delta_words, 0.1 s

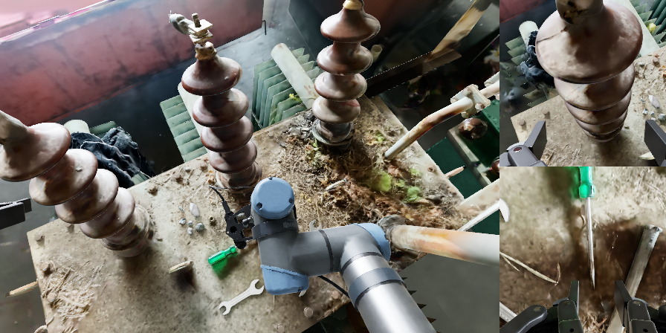R 51 761 133, 0 100 -1, -40 1 92, 34. L -393 425 110, -4 87 48, 100 2 4, 87. Camera 857, 2 92 39, 100 -2 0

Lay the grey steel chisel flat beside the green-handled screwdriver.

R right 4 down 20 away 29 tipnear 4 cw 7 tipleft 10 open 1 L open 1
